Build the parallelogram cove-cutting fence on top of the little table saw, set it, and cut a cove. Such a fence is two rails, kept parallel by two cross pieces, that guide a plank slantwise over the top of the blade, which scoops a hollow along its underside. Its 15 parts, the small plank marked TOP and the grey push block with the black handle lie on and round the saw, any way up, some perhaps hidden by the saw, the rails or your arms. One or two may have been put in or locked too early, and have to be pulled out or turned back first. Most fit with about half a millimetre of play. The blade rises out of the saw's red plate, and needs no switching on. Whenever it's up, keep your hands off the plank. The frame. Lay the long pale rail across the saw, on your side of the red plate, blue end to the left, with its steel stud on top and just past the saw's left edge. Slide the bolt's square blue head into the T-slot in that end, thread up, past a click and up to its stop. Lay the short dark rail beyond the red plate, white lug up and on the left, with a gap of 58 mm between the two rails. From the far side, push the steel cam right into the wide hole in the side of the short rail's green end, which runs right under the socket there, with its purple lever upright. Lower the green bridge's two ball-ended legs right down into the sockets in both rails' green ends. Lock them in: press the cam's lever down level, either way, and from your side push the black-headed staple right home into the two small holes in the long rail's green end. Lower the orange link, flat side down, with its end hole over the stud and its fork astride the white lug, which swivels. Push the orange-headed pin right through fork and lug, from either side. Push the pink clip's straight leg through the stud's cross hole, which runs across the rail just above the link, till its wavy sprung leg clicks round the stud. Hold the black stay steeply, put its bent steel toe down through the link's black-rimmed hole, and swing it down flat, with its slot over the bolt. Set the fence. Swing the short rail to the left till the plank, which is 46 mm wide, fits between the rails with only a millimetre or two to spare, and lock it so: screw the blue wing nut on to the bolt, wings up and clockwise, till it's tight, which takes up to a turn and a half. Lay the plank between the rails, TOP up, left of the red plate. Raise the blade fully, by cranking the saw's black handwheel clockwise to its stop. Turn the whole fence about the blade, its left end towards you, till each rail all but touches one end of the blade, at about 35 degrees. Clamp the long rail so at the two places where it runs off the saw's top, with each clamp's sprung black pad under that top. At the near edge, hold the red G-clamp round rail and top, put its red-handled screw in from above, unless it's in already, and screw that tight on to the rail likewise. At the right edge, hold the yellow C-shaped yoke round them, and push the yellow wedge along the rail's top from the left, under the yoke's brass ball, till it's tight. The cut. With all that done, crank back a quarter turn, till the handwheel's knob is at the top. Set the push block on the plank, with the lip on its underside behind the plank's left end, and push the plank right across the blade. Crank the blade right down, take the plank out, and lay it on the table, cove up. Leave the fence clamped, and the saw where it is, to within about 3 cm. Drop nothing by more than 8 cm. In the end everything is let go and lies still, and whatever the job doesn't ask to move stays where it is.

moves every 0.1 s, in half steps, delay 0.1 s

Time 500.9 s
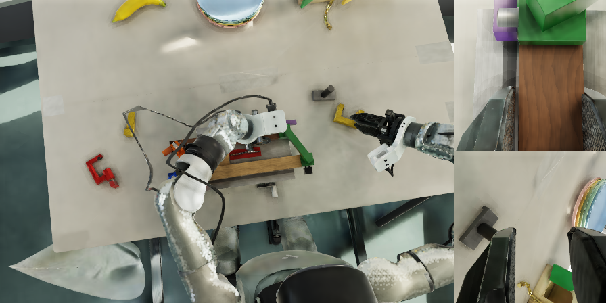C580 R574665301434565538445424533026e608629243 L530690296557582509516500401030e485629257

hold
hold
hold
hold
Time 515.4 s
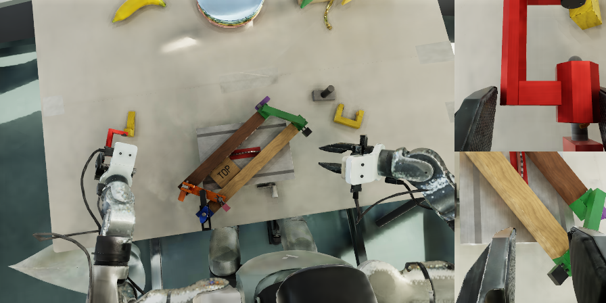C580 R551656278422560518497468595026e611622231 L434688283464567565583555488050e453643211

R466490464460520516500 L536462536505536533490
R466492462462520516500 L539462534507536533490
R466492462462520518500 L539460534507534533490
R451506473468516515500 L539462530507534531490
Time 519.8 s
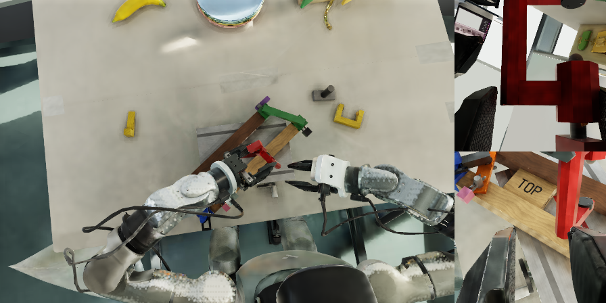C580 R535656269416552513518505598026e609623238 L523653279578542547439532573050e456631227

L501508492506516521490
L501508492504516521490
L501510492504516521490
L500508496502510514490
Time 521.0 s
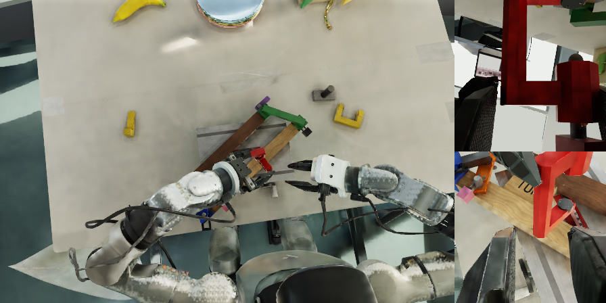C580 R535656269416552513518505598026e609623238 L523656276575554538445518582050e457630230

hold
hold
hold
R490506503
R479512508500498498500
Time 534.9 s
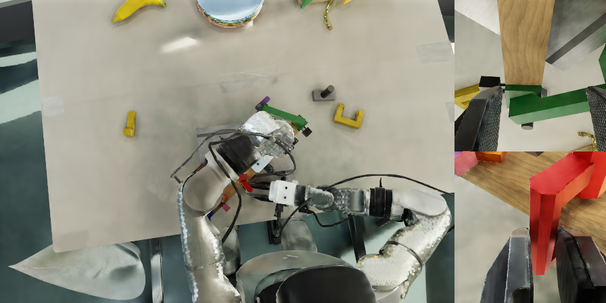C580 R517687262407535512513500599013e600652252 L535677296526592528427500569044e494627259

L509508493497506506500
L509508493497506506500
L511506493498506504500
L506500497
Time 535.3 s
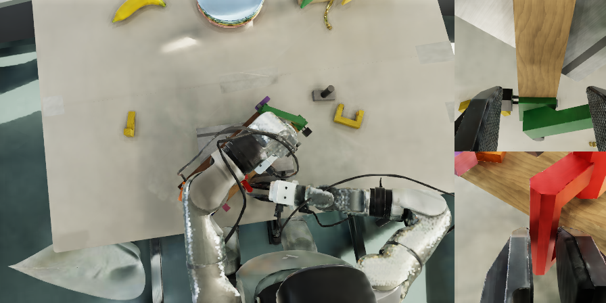C580 R517687262407535512513500599013e600652252 L537679294525594524429501571044e496627260

L502496500
L502494502
L502494502
L502494502
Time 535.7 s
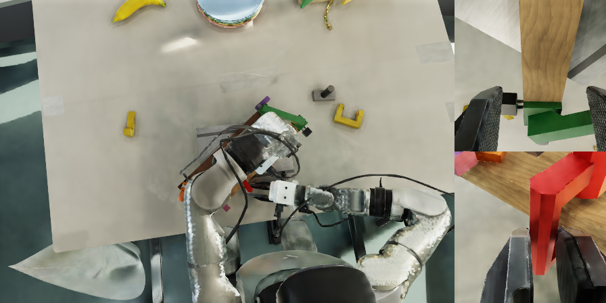C580 R517687262407535512513500599013e600652252 L537680294525594523430502571044e497628260

L504494500
L502496500
hold
hold
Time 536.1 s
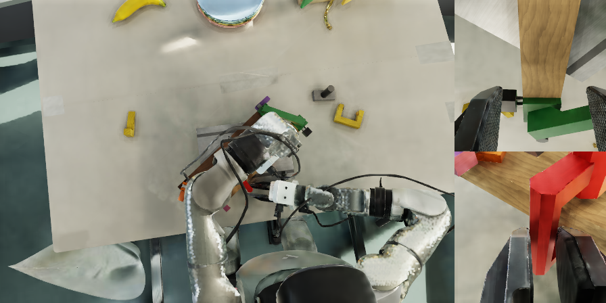C580 R517687262407535512513500599013e600652252 L538679294525594523430501572044e497627260

hold
hold
L504514502
L506526505
L507532507
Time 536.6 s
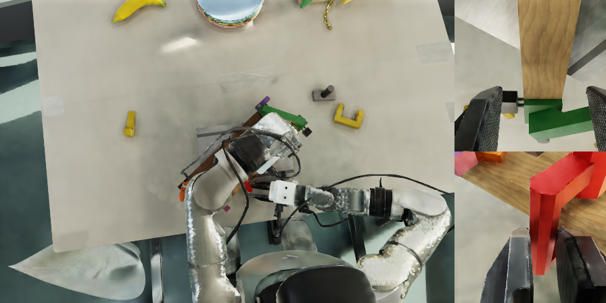C580 R517687262407535512513500599013e600652252 L538680294525594523431500572044e498628260

L505530511
L503524508
L501522508
L501520506
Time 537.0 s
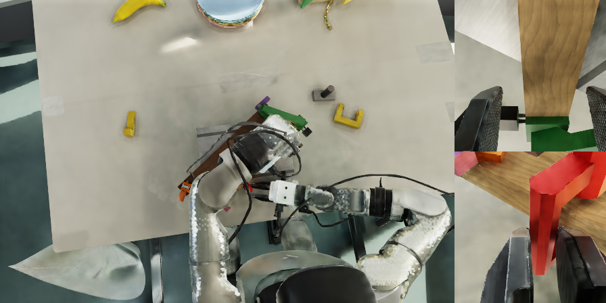C580 R517687262407535512513500599013e600652252 L539685295525594523431500572044e499630260

L504518504
L504518504
L503518506
L501516506
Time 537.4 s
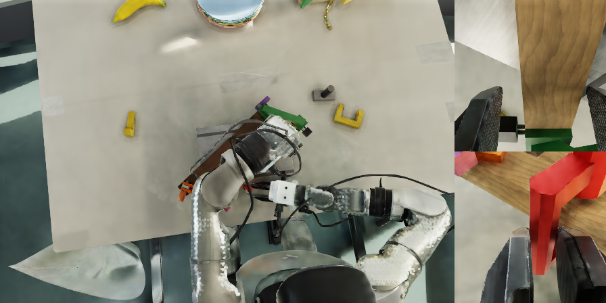C580 R517687262407535512513500599013e600652252 L540687295525594523431500572044e500632260

L500510504
L498508502
L498506500
L500504500
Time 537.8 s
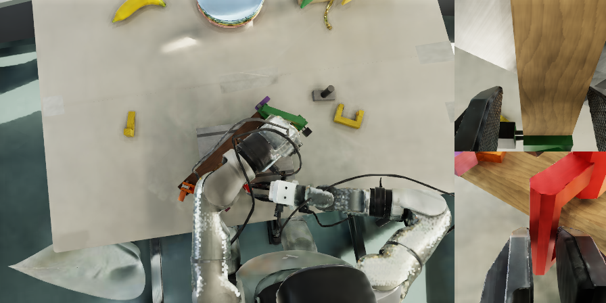C580 R517687262407535512513500599013e600652252 L540689296525594524431500572044e501632260

L500504500
L500504500
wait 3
L500500500500500500460
L500500500500502500460
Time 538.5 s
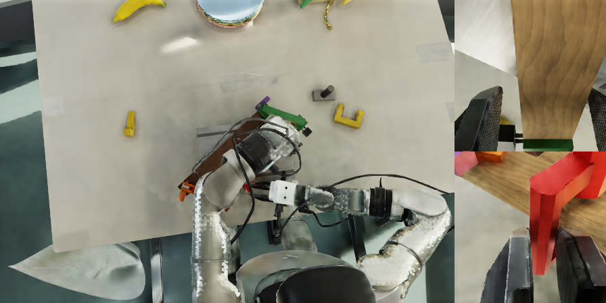C580 R517687262407535512513500599013e600652252 L540689296525594524431500572037e501633260

L500500500500500500470
L500500500500500500470
L498500500500500500470
hold
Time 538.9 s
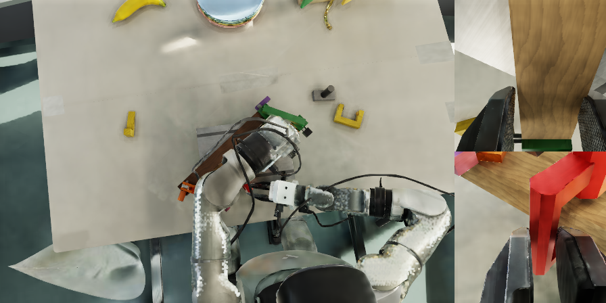C580 R517687262407535512513500599013e600652252 L540689296525594523431501572030e501633260

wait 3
L500500502
L500500504
L499500506
L501500506
L502500504
hold
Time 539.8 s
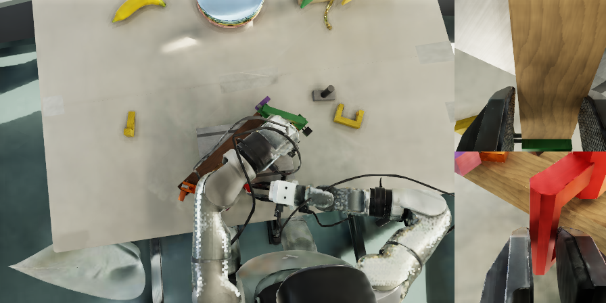C580 R517687262407535512513500599013e600652252 L540689296526594523431501572030e501633260

hold
hold
L500500502502502502514
L500500500500500500512
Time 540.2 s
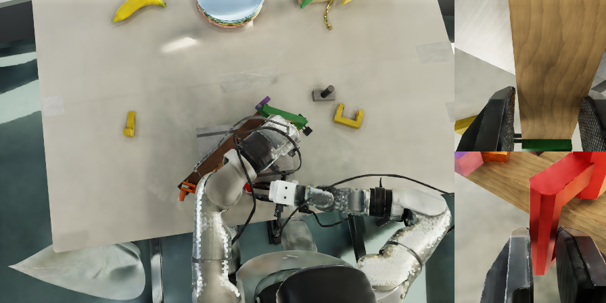C580 R517687262407535512513500599013e600652252 L540689297525594523431501572031e502633260

L500500500500500500510
hold
hold
hold
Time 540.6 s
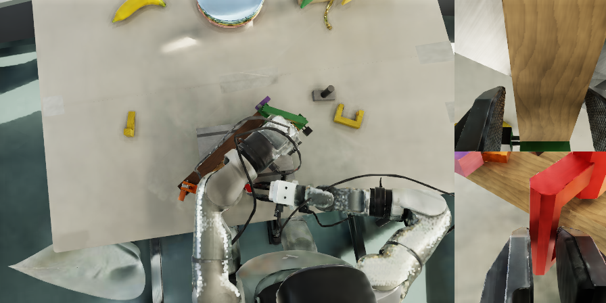C580 R517687262407535512513500599013e600652252 L540689297524594523431500572041e501632260

L494472495
L489444489
L471430475496498498500
L457432465492494497500
L444450460487492495500
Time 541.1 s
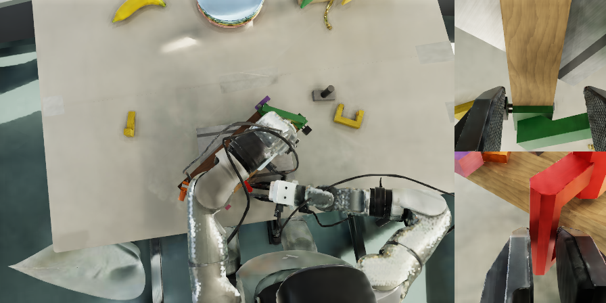C580 R517687262407535512513500599013e600652252 L535680296524594525428500570041e497628259

L442466458485492492500
L442478460485490492500
L442484456481486492500e441476471
L441486453479484490500e443474468
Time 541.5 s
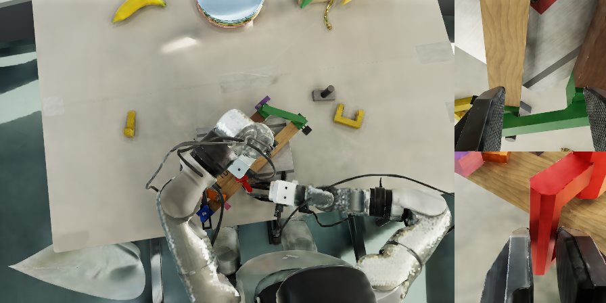C580 R517687262407535512513500599013e600652252 L523674291525595520423507563041e484624256

L450492460481484492500
L460494458477480489500
L461492456473476487500
L457492451471472485500
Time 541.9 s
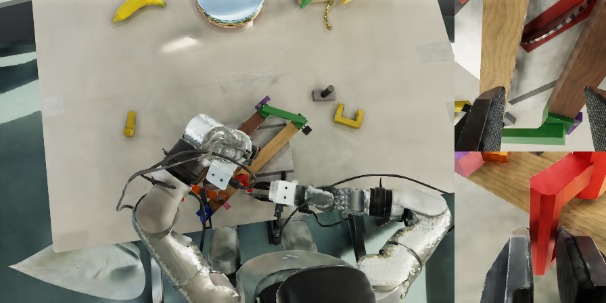C580 R517687262407535512513500599013e600652252 L513672284528595513416518551041e476621251

L463494452471474485500
L482496466479484490500
L499492468479482490500
L509490469475476489500
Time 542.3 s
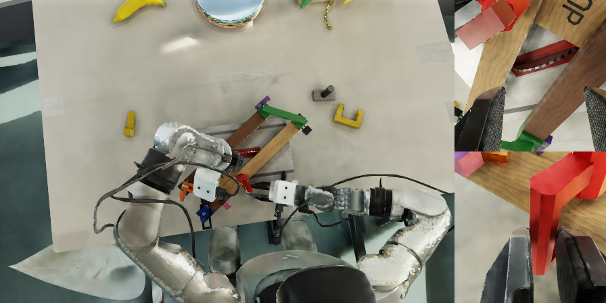C580 R517687262407535512513500599013e600652252 L506670278533594505411529534041e470619246

L511492475481480490500
L516496482483484492500
L519496488487488493500
L523494490489488493500
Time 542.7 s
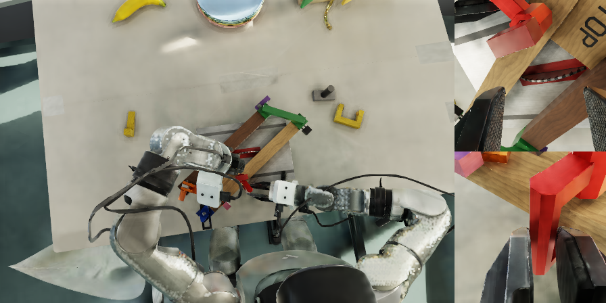C580 R517687262407535512513500599013e600652252 L507669274536593500409535521041e470616244

L521496490490490495500e510484499
L521496490490492495500
L519498490490492495500
L519498490489490493500
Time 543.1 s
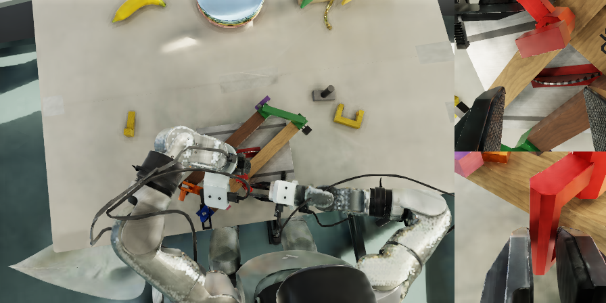C580 R517687262407535512513500599013e600652252 L510668273538592498409538515041e472614244

L515498494492492495500
L509498495494496497500
L506500497
L504498498
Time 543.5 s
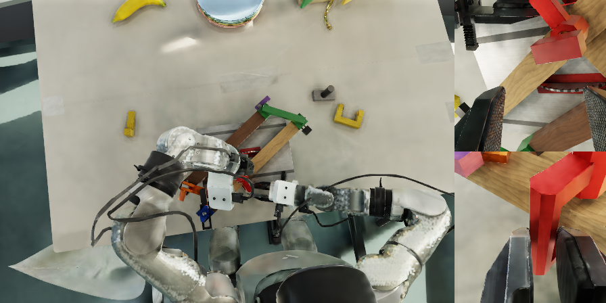C580 R517687262407535512513500599013e600652252 L512668272540592496409540510041e472613244

L504498500
hold
hold
hold
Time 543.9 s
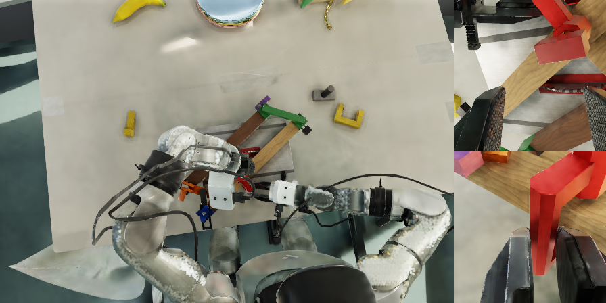C580 R517687262407535512513500599013e600652252 L512667272540592496409540510041e473613244

hold
hold
L502508498500500498460
L502514498500500498460
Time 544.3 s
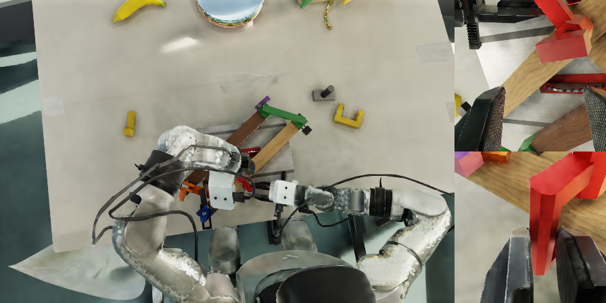C580 R517687262407535512513500599013e600652252 L513667272540591496409541509034e473613245

L504520498500500498473
L502516500502500500492
L502514500
L500516500
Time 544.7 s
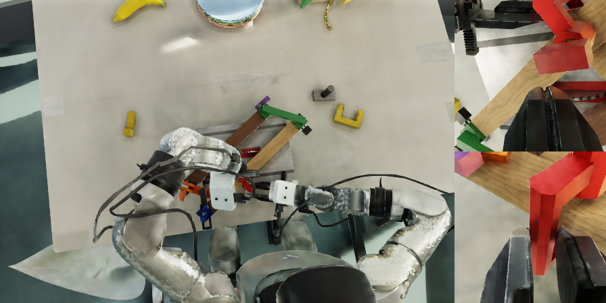C580 R517687262407535512513500599013e600652252 L513670272541591496409541509000e472615245

L500516500
L500512500
L498506500
L498502500
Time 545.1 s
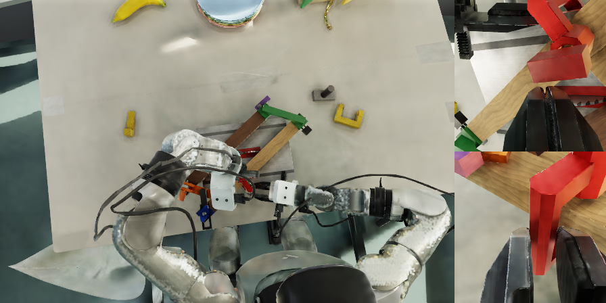C580 R517687262407535512513500599013e600652252 L513672272541591496409541509000e472615245

hold
hold
hold
L506502501
L512502501
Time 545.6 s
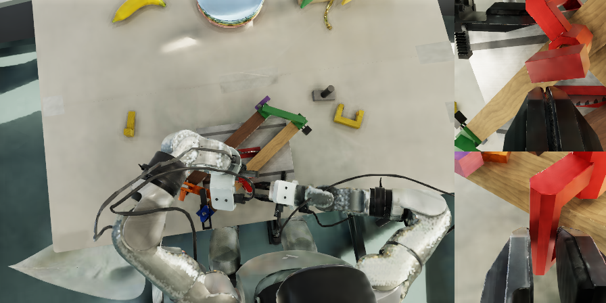C580 R517687262407535512513500599013e600652252 L513672272541591496409541509000e472615245

L516502500
L519500496
L515498496
L511498491
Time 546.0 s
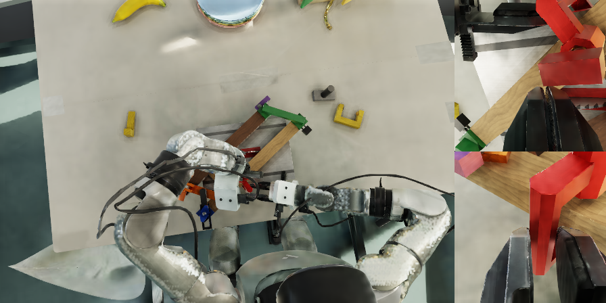C580 R517687262407535512513500599013e600652252 L515673272541591496409541510000e472615246

L509498489
L507498489
L503498486
L502500484
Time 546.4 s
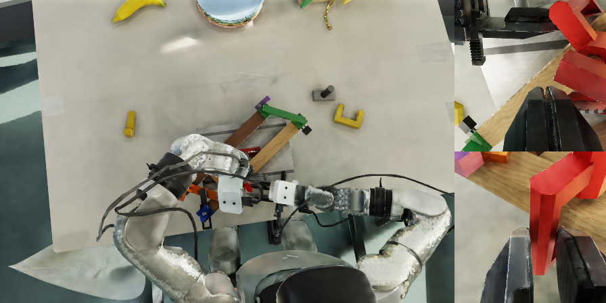C580 R517687262407535512513500599013e600652252 L517672270541591497409541510000e472615245

L502500486
L500500486
L500500486
L499500488
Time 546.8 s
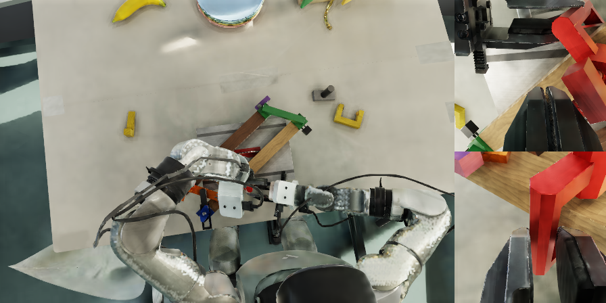C580 R517687262407535512513500599013e600652252 L517672268541591497409541510000e471614244

L497500488
L496500485
L495500487
L493500489
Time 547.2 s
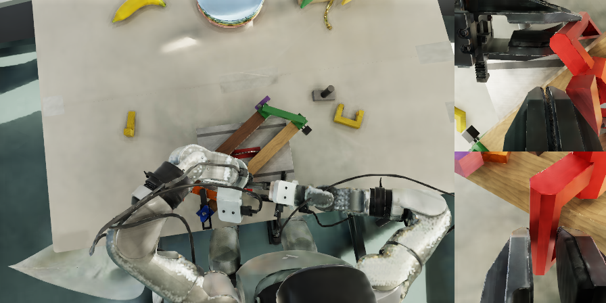C580 R517687262407535512513500599013e600652252 L517672266542591496410542510000e470614242

L489500491
L489502491
L487502495
L484502496
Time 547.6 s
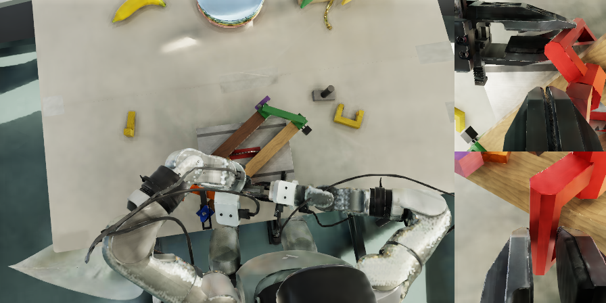C580 R517687262407535512513500599013e600652252 L515672265542591497410542509000e469614241

L486502497
L484504502
L481504504
L477504506
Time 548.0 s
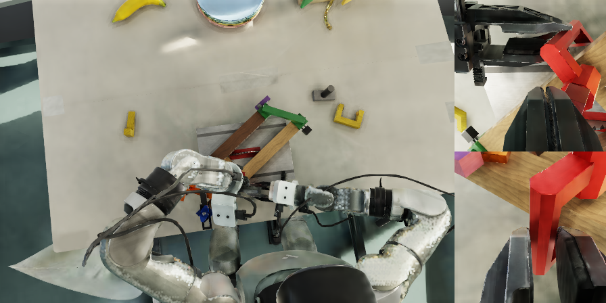C580 R517687262407535512513500599013e600652252 L514672264543590496411544510000e468614240

L475506505
L473508507
L500500500500500500500
L500500500
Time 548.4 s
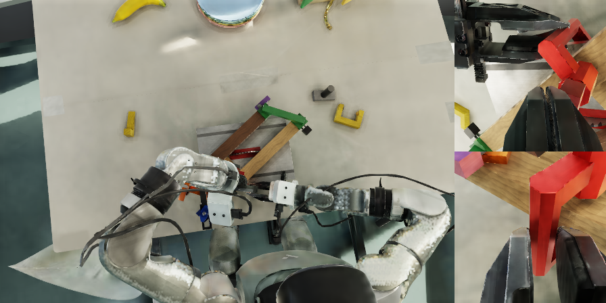C580 R516687262407535512513500599013e600652252 L513671265545589496412546510000e467615240

hold
hold
hold
L496478500498494502540
L496454500496488504540
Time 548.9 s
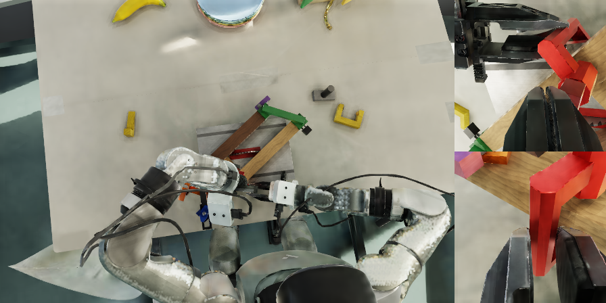C580 R516687262407535512513500599013e600652252 L513670265545589496411545510005e467614239

L494442501491474507535
L502440498485464504516
L500454498483456506505
L500464498481454506500
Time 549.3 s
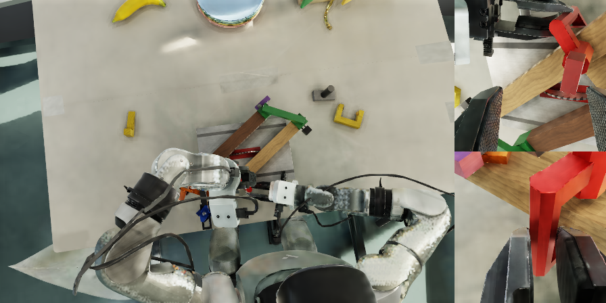C580 R516687262407535512513500599013e600652252 L512660266540592501408540496044e469608236

L500478500483452506500
L500488502483452506500
L498498502483452508500
L498502504485452508500
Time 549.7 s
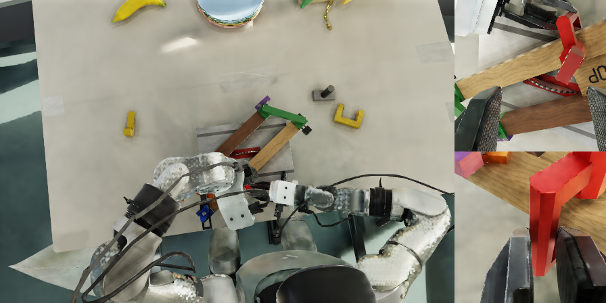C580 R516687262407535512513500599013e600652252 L512656266535594504411534468045e470604232

L498502504485452508500
L498504504487452509500
L498504504487452509500e504496500
L496504504487452511500e506496503
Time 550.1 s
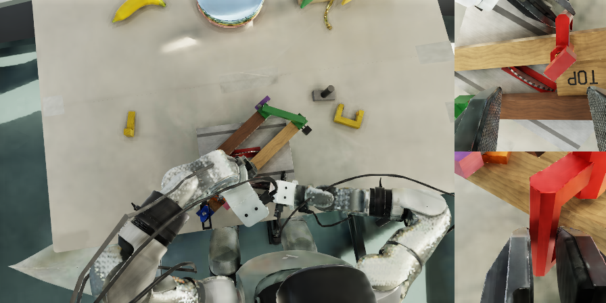C580 R516687262407535512513500599013e600652252 L511656266528596505422525442045e471602230

L499502506487454509500
L499500508489454511500
L499508508489454509500
L495514506489454509500
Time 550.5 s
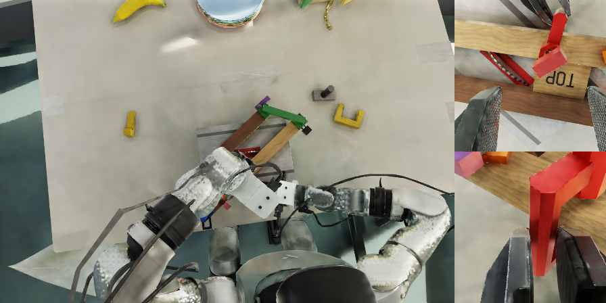C580 R516687262407535512513500599013e600652252 L511656266520598504439516422045e474600231

L495528508489454509500
L495534508491458509500
L495530508493466507500e512504521
L493528505495474506500e504510519
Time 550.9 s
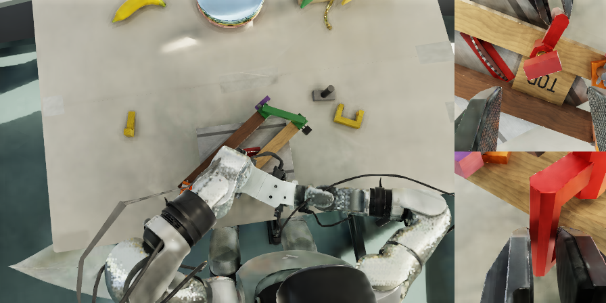C580 R516687262407535512513500599013e600652252 L511661266513599502460507409045e478598233

L497522508498480504500
L499518508500484504500
L499516508498486504500
L499516508500488502500
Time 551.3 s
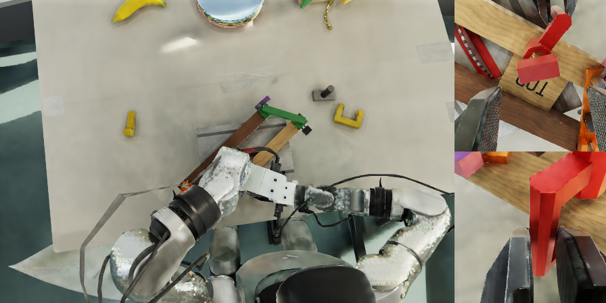C580 R516687262407535512513500599013e600652252 L511665266510599500470503405045e479599236

L499516508500486502500
L497516508500488502500
L497510506500492502500
L497504506
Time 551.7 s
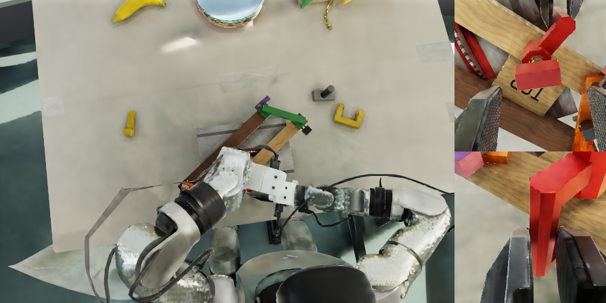C580 R516687262407535512513500599013e600652252 L511667266509600499477501403045e480599238

L497502506
L497502506
L497502506
L497502506
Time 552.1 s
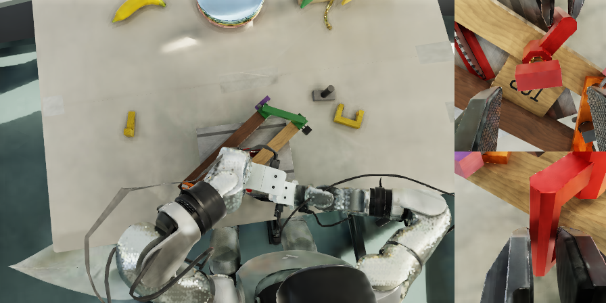C580 R516687262407535512513500599013e600652252 L511667267509600499477501403045e480600238

L497500506
L498500504
hold
hold
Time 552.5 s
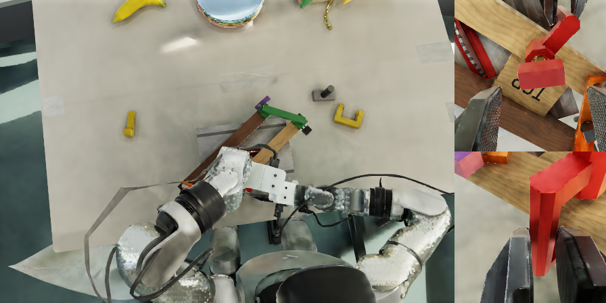C580 R516687262407535512513500599013e600652252 L511668267509600499478501402045e480600238

hold
L500512502498488498500
L500520504498478496500
L498520502498478496500
L500516502498484496500
L500516500498490498500
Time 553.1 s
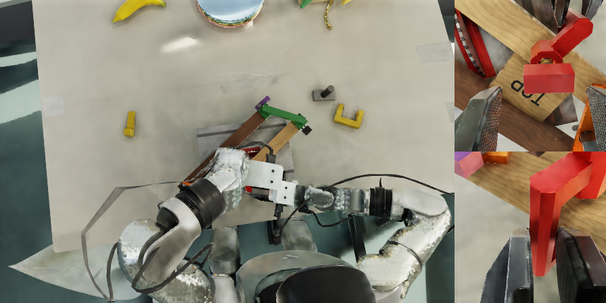C580 R516687262407535512513500599013e600652252 L510670268511599500488502401045e480601239

L502516498498492498500
L502514500
L502516498
L502514496
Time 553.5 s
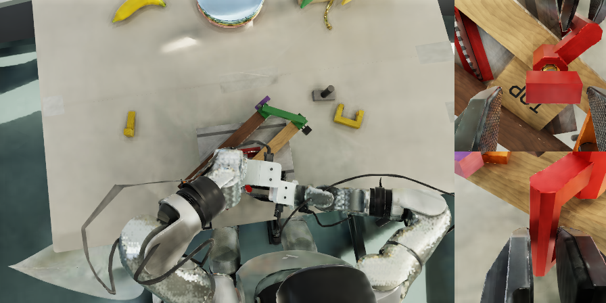C580 R516687262407535512513500599013e600652252 L510673268512599500492501400045e480602241

L502508496
L502502496
L502500496
L502500496
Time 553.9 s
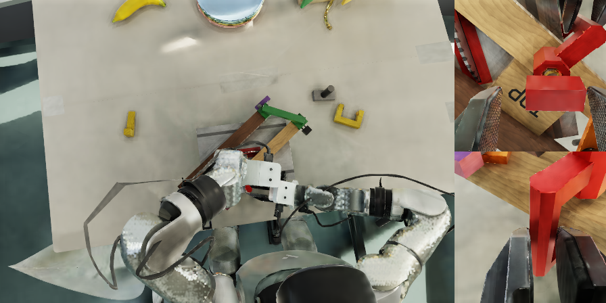C580 R516687262407535512513500599013e600652252 L511675268512599500492501400045e481602241

L502500496
hold
hold
L500500500500502500460
L500500500500502500460
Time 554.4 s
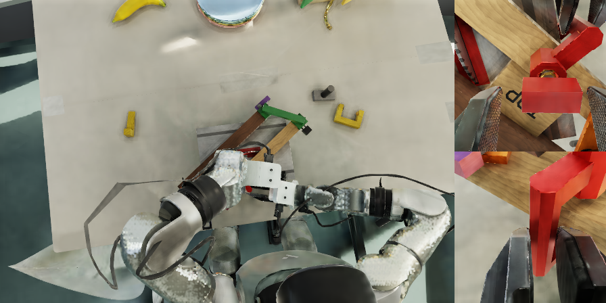C580 R516687262407535512513500599013e600652252 L511675268512599500492501400038e481602241

L500500500500502500469
L500500500500500500473
L500500500500500500473
L500500500500500500473
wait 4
L500500500500514500490
L500500500500526500490
